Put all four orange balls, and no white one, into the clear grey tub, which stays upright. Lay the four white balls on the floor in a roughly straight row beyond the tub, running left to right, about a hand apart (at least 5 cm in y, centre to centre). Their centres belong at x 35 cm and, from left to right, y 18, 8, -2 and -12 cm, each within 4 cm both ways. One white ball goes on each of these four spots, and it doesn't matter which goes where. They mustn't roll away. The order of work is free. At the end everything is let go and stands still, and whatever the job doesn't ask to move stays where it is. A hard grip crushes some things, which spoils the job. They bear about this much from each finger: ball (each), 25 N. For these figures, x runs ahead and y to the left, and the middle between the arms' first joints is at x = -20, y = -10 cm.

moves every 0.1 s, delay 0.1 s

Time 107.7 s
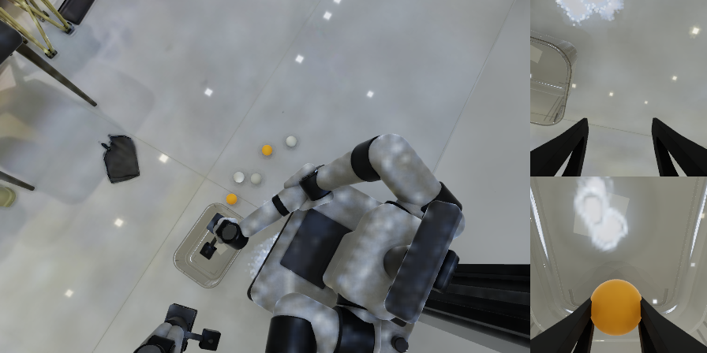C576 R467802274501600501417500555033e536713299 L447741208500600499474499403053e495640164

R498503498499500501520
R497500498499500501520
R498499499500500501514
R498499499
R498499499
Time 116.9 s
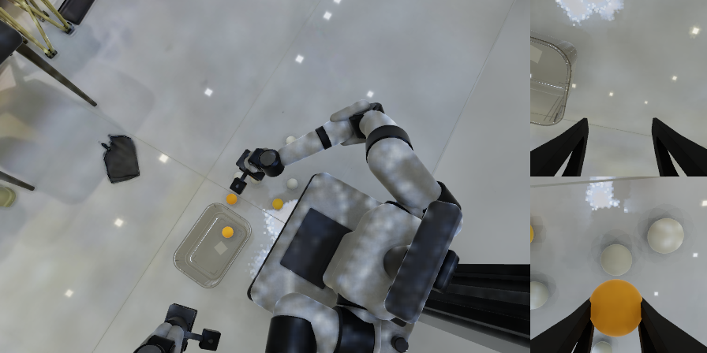C576 R489781320502600500417502555033e564699337 L447741208500600499474499403053e495640164

R465461448
R465465447500499503500
R465469446
R467484445
R466496444
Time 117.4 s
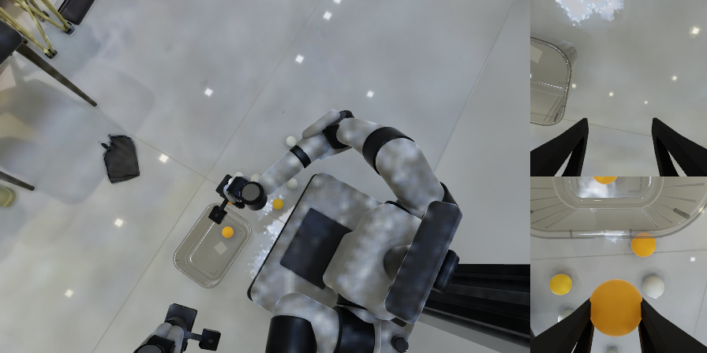C576 R475767294501600500416501555033e546699326 L447741208500600499474499403053e495640164

R470514447
R474528450
R479543455
R480548457499500501500
R482545464
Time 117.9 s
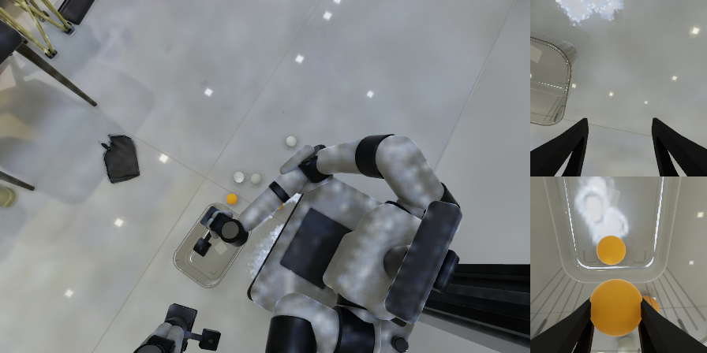C576 R464784273502600501417501555033e534706306 L447741208500600499474499403053e495640164

R485542469
R490533481
R495526489
R495516495
R496512497
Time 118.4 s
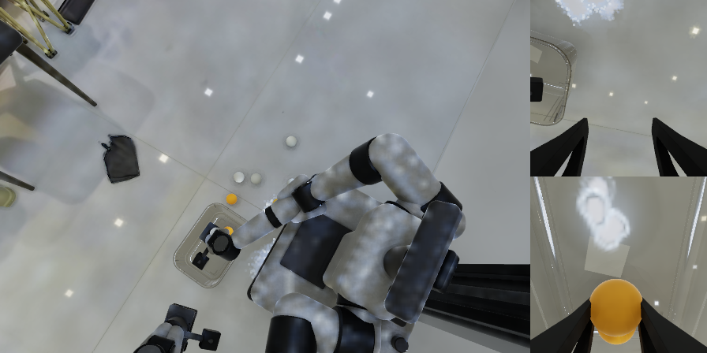C576 R462801266502600500417502555033e530711290 L447741208500600499474499403053e495640164

R495507497
R496505499
R496502499501500502521
R496500499501500502521
R496498499500500502514
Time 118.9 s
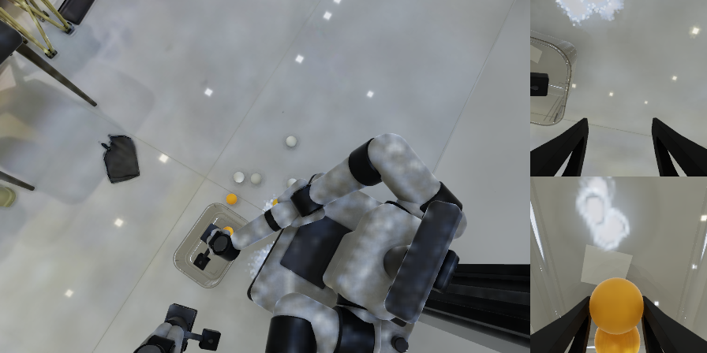C576 R462804265501600500417501555052e530711288 L447741208500600499474499403053e495640164

R495498500
R495498500
R497499501
hold
hold
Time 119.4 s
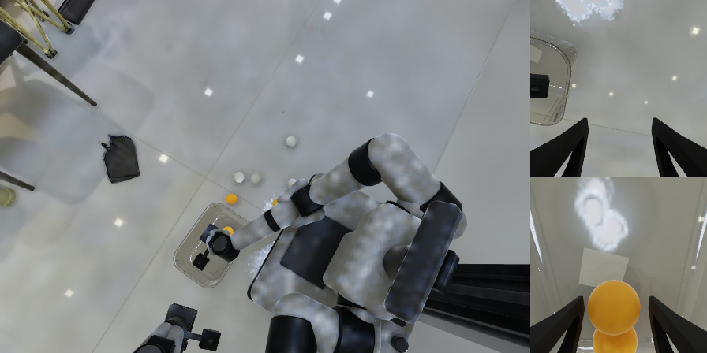C576 R461804265500600500417500555052e531711290 L447741208500600499474499403053e495640164

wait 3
R500489500
R500478500500500502500
R504464510496500504500
R508457525493500506500
R514454542491500506500
R519456548489500506500
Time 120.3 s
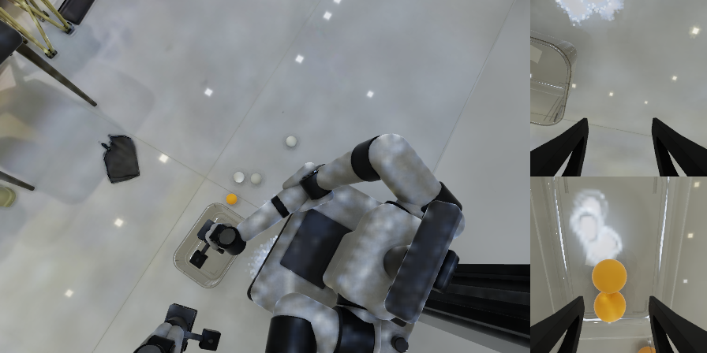C576 R461784269488599489416496554052e541713305 L447741208500600499474499403053e495640164

R520460553488501506500
R520464554488500507500
R523486554488500506500
R525506554487500506500
R528537547486500504500
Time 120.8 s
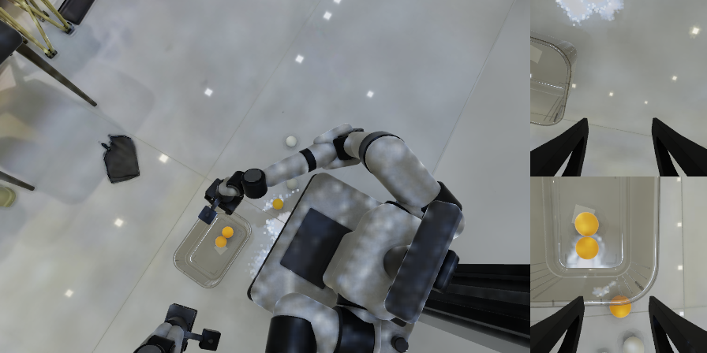C576 R466768295473591468416494555052e562713326 L447741208500600499474499403053e495640164

R525552540486499505500
R520554526487499504500
R517548519489500503500
R509532513492500503500
R503521509494501503500
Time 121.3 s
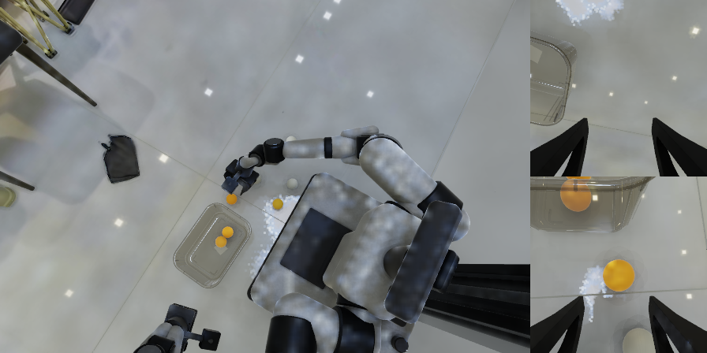C576 R475791311466581452416498554052e575718326 L447741208500600499474499403053e495640164

R499508501496500502500
R498501498
R499499498
R499499498
R500499498
hold
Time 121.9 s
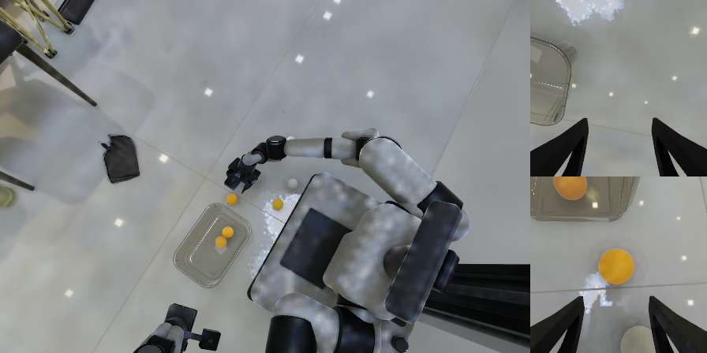C576 R474793312465579450416497554052e575719325 L447741208500600499474499403053e495640164

hold
hold
R494510491
R488520481
R486525478
